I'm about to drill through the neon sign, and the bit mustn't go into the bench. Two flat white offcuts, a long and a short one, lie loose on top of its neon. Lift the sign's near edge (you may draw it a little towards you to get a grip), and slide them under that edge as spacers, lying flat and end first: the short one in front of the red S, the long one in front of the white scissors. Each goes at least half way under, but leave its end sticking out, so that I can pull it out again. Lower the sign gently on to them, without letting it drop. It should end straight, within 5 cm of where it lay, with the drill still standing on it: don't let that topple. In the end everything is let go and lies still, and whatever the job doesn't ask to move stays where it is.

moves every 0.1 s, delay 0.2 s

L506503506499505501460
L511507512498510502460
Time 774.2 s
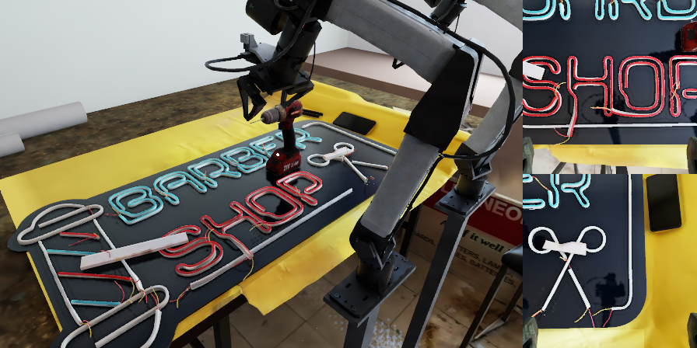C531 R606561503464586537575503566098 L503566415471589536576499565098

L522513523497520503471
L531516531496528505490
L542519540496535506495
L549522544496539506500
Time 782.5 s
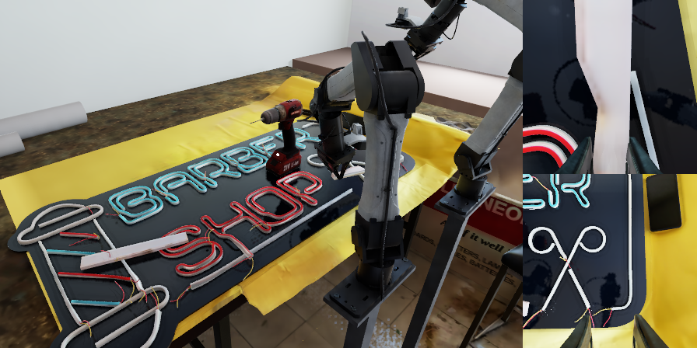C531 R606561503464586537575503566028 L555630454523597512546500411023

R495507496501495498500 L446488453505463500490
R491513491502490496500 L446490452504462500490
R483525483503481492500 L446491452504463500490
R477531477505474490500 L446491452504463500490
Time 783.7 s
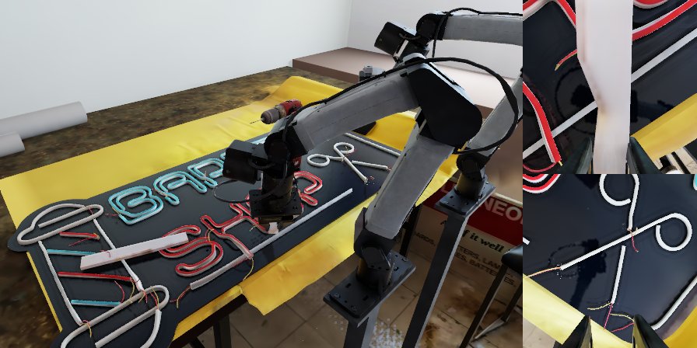C531 R585592479471595512511491599028 L506628394496595530599499514023

R466557459501460486500 L491502426500480502490
R468557458501460485500 L493504425500480502490
R474552462500465486500 L491504424499481503490
R480545467500469487500 L486504423498481505490
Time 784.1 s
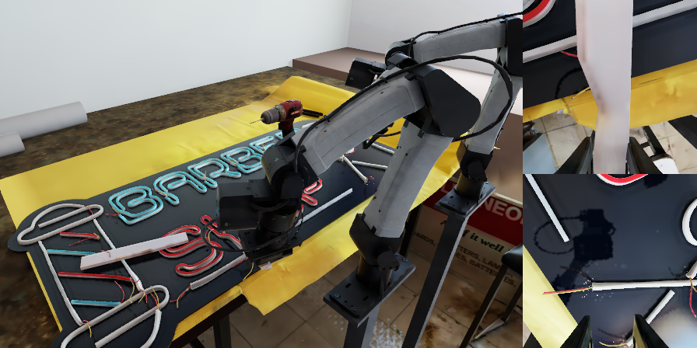C531 R573611465484599501468494595028 L502629369487595528590499544023

R485530476500477490500 L482512441497487507490
R487521481500483492500 L482523460496492507490
R494510489500490495500 L490525483498497504490
R500505494500494496500 L498524494500499501490
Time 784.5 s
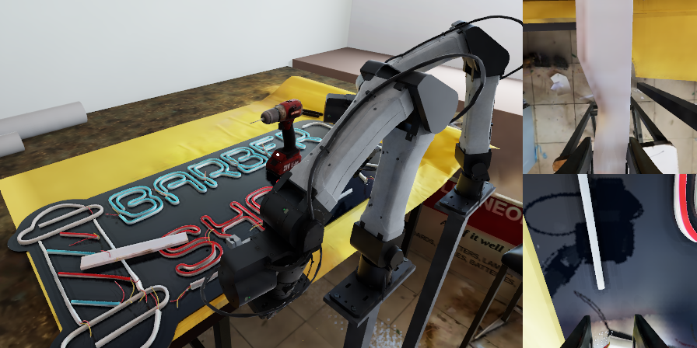C531 R566626454498600498441501581028 L502635348482595525577498563023

R504500498500496497500 L497512495
R505500499500497497500 L494503493
R505500499500497497500 L493498492499499503490
R505500499500498497500 L494497493
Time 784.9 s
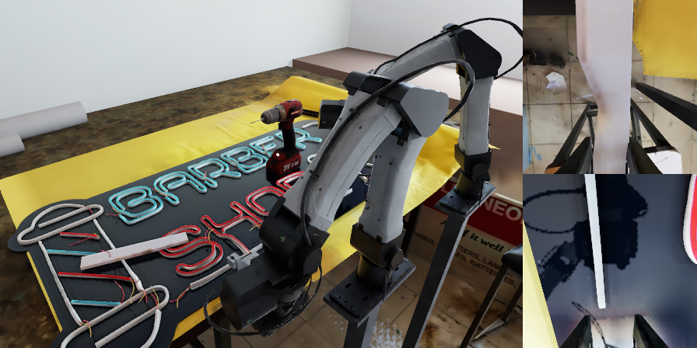C531 R564628453499600498437501578028 L502643347484595526577496564023

R505500498499498497500 L495497494
R505500498499499497500 L495497494
R504501499 L495497495
R504501499 L496497496
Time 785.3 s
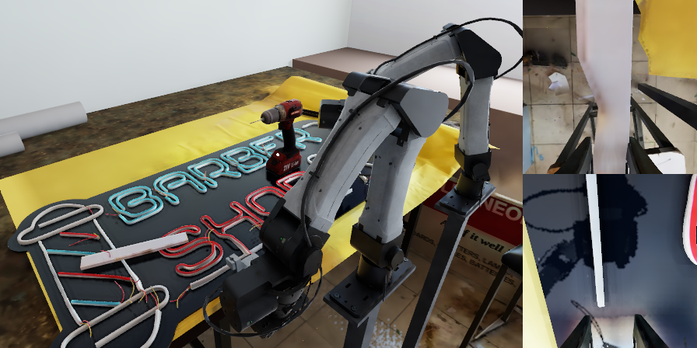C531 R564628453500600498436501577028 L502643347483595525577497564023

R502501499 L497497498
L499499499
hold
hold
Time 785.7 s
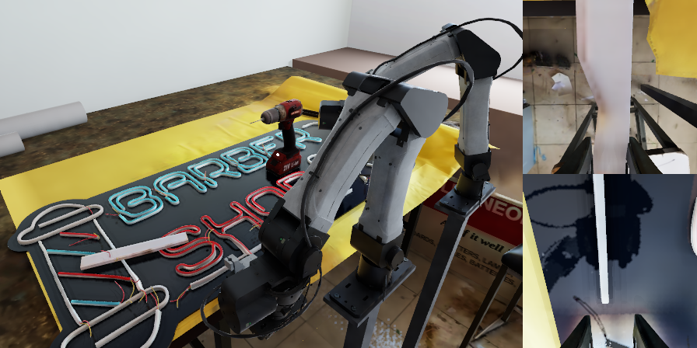C531 R565628453502600498436503577028 L501642346481595525577498564023

hold
R498507499
R497514499500500502500
R497523498
R498529498500500503500
R502527498500500501500
R504521499500500500500
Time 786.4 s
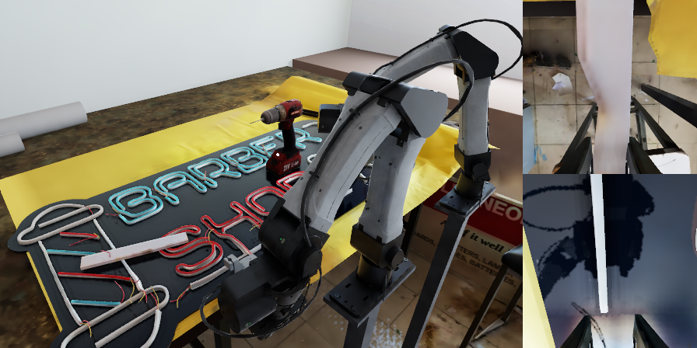C531 R565632453502600498436503576028 L500642345481595525577498564023

R502511499
R501507499
R501505499
R502505499
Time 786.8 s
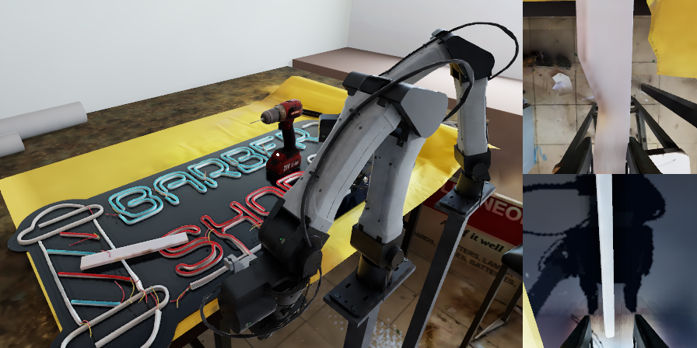C531 R566637452503600498435503576028 L500642345481595525577498564023

R503505499
R503505499
R502504499
R501502500
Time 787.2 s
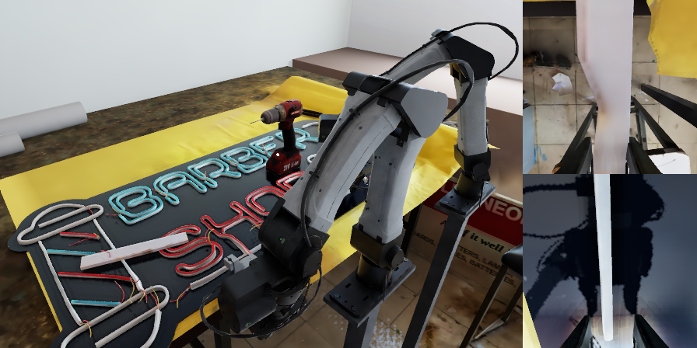C531 R566638452502600498435503576028 L500642345481595525577498564023

hold
R500500500500501500471
R500500500500501500471
R500500500500501500490
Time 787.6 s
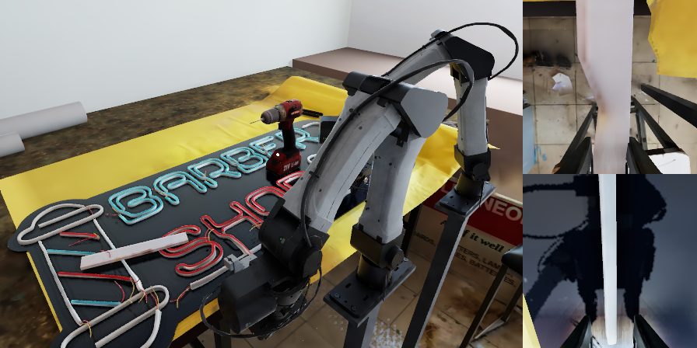C531 R566638452502600498435503576019 L500642345481595525577498564023

R500500500500501500495
R500500500500501500495
R500500500500501500495
R499496500
R498491500
R498492500
R498492500
R498492500
R498492500
R498492500
R498492500
R498492500
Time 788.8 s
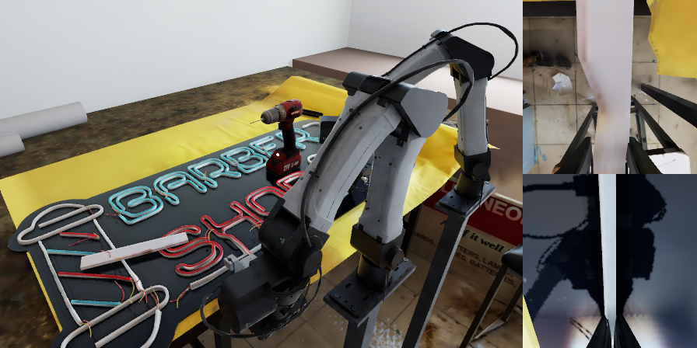C531 R566638452502600498435503576006 L500642345481595525577498564023

R498492500
R498492500
R498492500
R498492500
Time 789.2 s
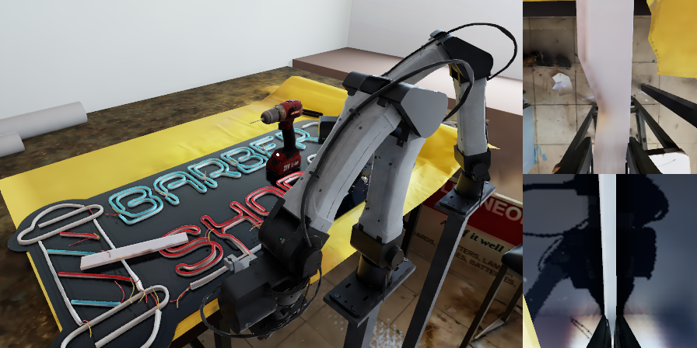C531 R566638452503600498435503576006 L500642345481595525577498564023

R498493500
R498493500
R499493500
R499493500
R499493500
R499493500
R499493500
R499493500
R499493500
R499493500
R499493500
R499493501
R499493501
R499493501
R499493501
R499491501
R499488501
R498485501499501500495
R498482501498501500495
R498483501
R498487501
R498489501
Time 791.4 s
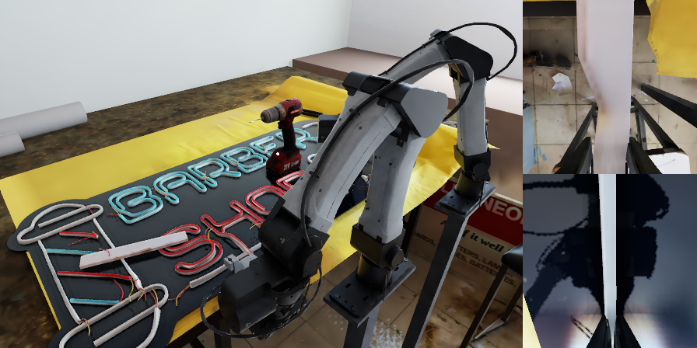C531 R566637452505600497435505576006 L501642345481595525577498564023

R498490501
R498490501
R498490501
R498490501
R498490501
R498490501
R498490501
R498490501
R498490501
R498490502
R498487502
R498484501498500501495
R498482501
R498480501497500500495
R498480502 L493499506500499500490
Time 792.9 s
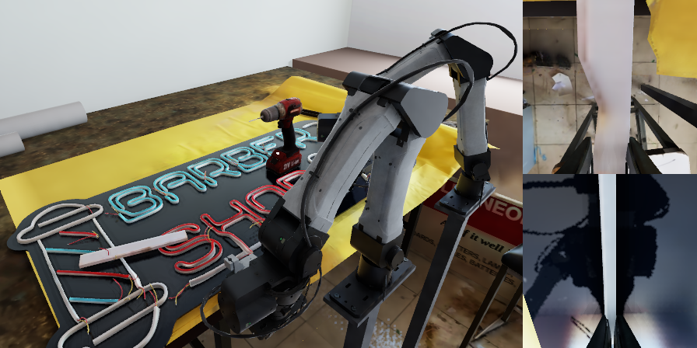C531 R566636451505600497435506576006 L501642345481595525577498564023

R498480502 L486499512500497500490
R498483503 L476499520499496500490
R498486503 L468499525499495501490
R498487503 L465498526498495502490
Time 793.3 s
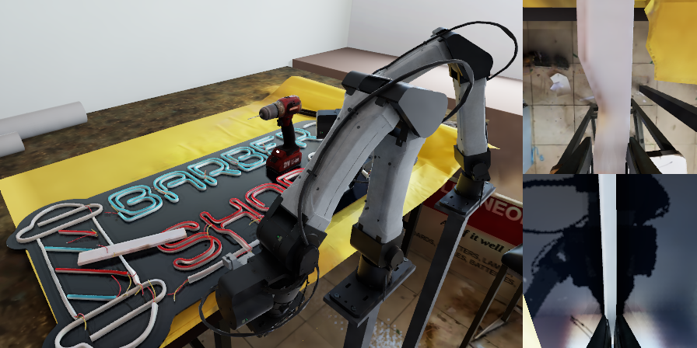C531 R566633451507600496436508576006 L499642348482595526576497565023

R498487503 L465499524498495502490
R498487503 L472500519498498502490
R498487503 L479502515498500501490
R498487503 L486502506497499501490
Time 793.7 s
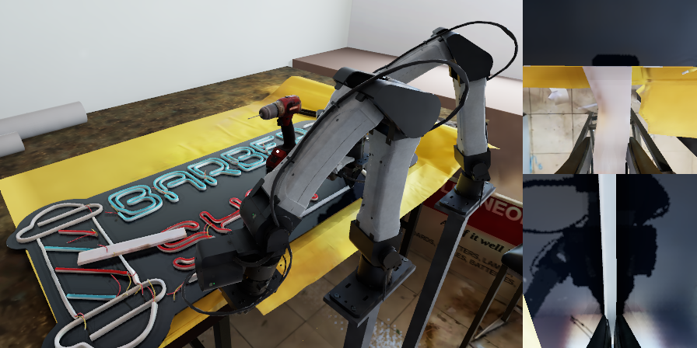C531 R566633451507600495436508576006 L491642358482595527576496564023

R498487503 L490501502497499502490
R498487503 L492499498497499502490
R498487503 L492499497497499503490
R498487503 L493499497497500502490
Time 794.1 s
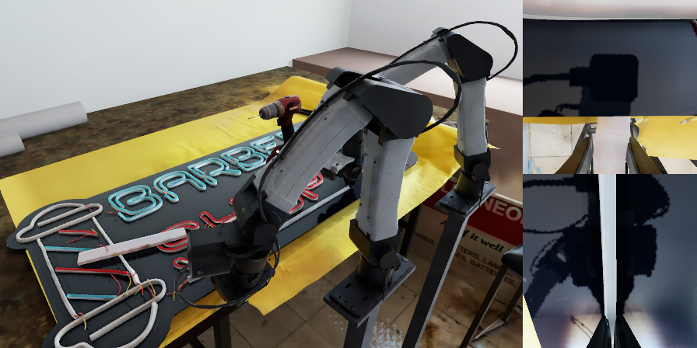C531 R566633451507600495436508576006 L489643362483595527576495564023

R498487503 L493499497497500502490
R498487503 L494499498498500502490
R498487503 L495500499
R498487503 L497500499
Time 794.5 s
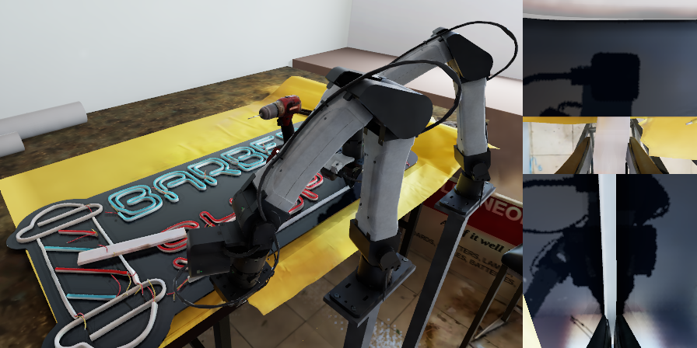C531 R566633451507600495436508576006 L488643361483595526576496565023

R498487503
R498487503
R498487503
R498487503
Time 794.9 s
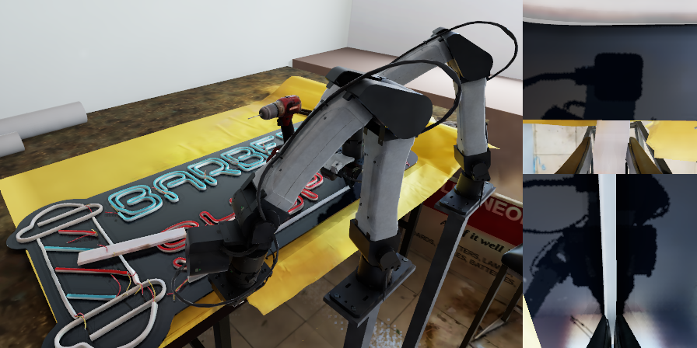C531 R566633451507600495436508576006 L487643361482595525576498565023

R498487503
R498487503 L500500501500500500531
R498487503 L501500501500500500531
R498487503 L501500500500500500526
R498487503
R498487503
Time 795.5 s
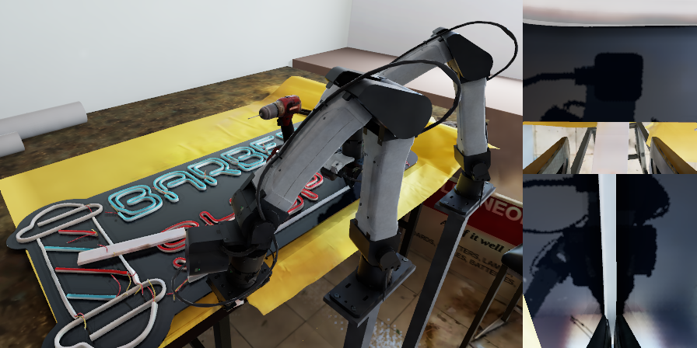C531 R566633451507600495436508576006 L487643361482595525576498565052

R498487503
R498487503
R498489503 L504495500500500499500
R498491503 L506489500500500498500
R498492503 L511478500501499496500
R498494503 L516467499501497494500
R498496503500499503495 L510452499500490494500
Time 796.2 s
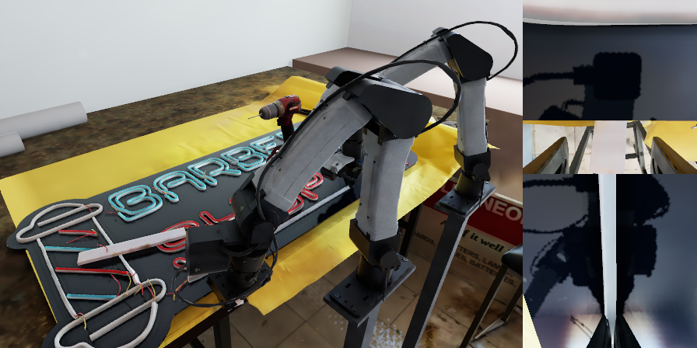C531 R566633451507600495436508576006 L487642361483595525576497565053

R498497503500499503495 L505444498498482493500
R498499503500499504495 L487457512497466491500
R498501503501499504495 L473475527496454489500
R498502503501499504495 L470494542497449485500
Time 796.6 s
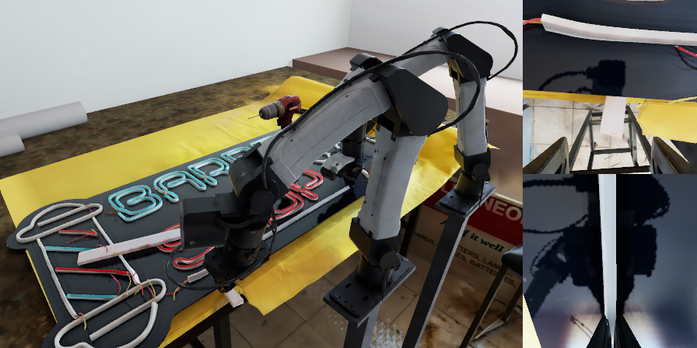C531 R566633451507600495436508576006 L486627360481596522569497572053

R498503503500499504495 L470503541496445483500
R498503503500499503495 L471505537495444483500
R498504503500499503495 L472503536493444483500
R498505503500499503495 L472501537492446484500
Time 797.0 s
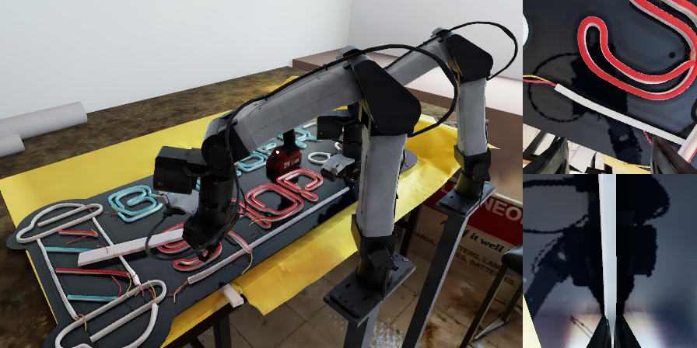C531 R566634451507600496435507576006 L474623375486598512536493593053

R498506503500499503495 L473502537492448484500
R498506503500499503495 L478502532493455485500
R498506503500499503495 L482503527493462486500
R498506503500499504495 L486503518495473490500
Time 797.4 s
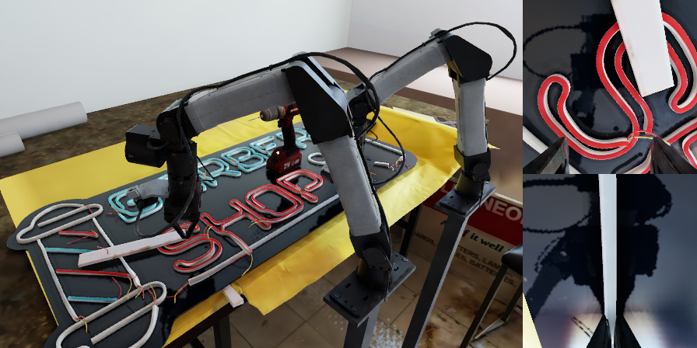C531 R566635451507600496435507576006 L460624391495600505489494599053

R498508503500499504495 L488503513496483494500
R498508503500499503495 L499503503496490494500
R498508503500499503495 L504503498496494495500
R498508503500499503495 L508503495496497495500
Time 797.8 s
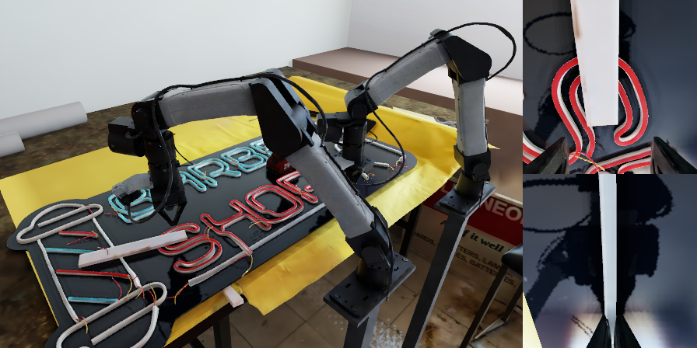C531 R566635451507600496435507576006 L451624400498600504465496594053

R498508503500499503495 L508504495496498496500
R498508503500499503495 L506504495496499496500
R498508503500499503495 L506504496496499497500
R498507503500499503495 L505504496497500497500
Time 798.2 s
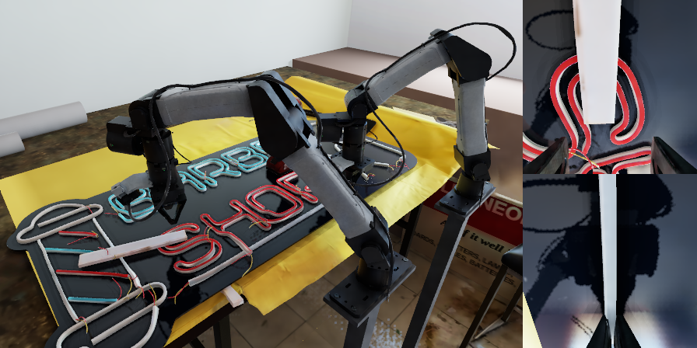C531 R566635451507600496435507576006 L452624400500600503462497592053

R498507503 L504503498
R498507503 L502502498
R498507503 L501502499
R498507503
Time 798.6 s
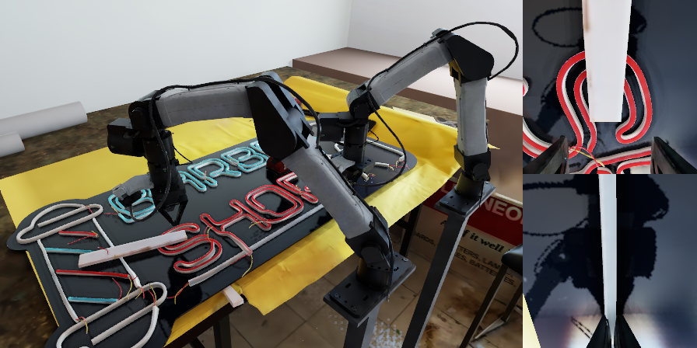C531 R566635451505600496435506576006 L453624399502600501461500592053

R499507502
R500507502
R500506502
R499506502
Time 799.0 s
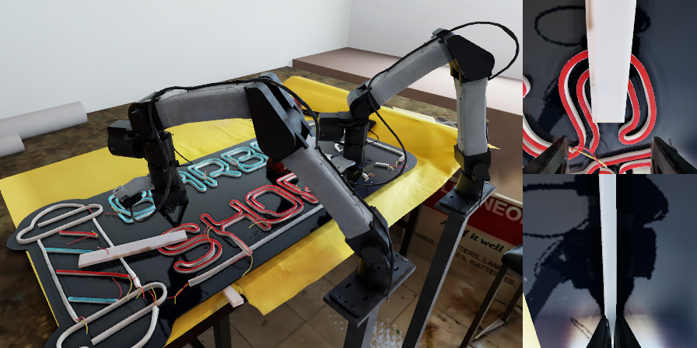C531 R566635451504600496435506576006 L453625399503600500461501592053

R499506502
R499506502
R499506502
R500506502
R500506502
R499506502
R499506502
R500506502501500500540 L496508500500501502500
R499506502501500500540 L492518499501503503500
R504497500501499497539 L491530499501503503500
R511487495500498494514 L491539498501503503500
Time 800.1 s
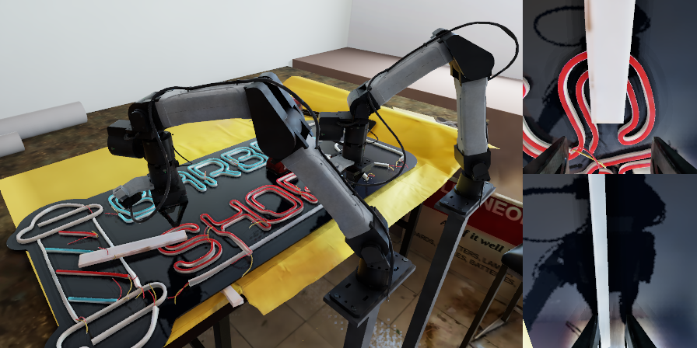C531 R565636452501600496436504577031 L453626399503600500461501592053

R520470496500503492507 L496535497500502501500
R525454498500508491500 L501529496500501499500
R539448508500521494500 L501518497
R553449519501532496500 L501511497
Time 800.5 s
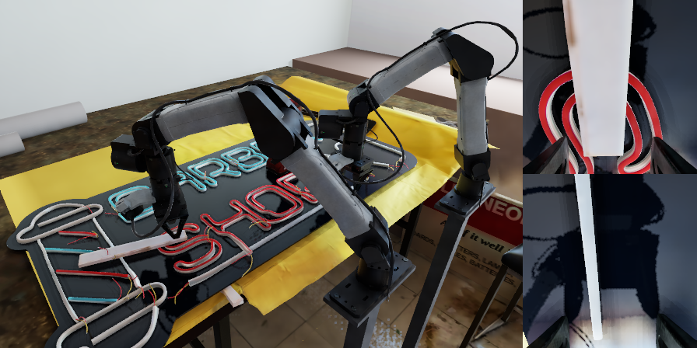C531 R566634453503600496437505578057 L452635399502600500464500593053

R562461523500535495500 L500508498
R563472519499533493500 L501508497
R547483511499523493500 L502507497
R534487506499515495500 L503507497
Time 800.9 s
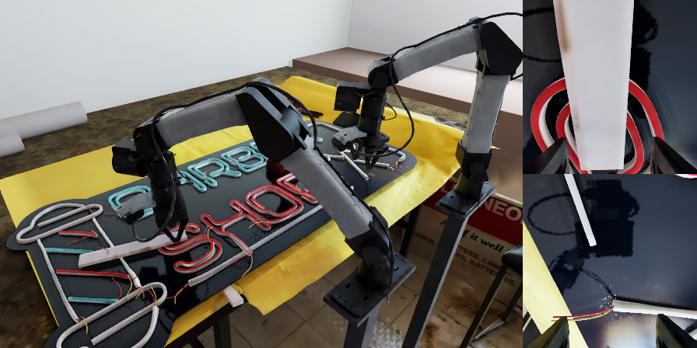C531 R577619461498600496462503592057 L452636399501600501464500593053

R522492499499508496500 L503507497
R516494496499504496500 L502505498
R513496493499502496500 L500502498
R512496493499501496500
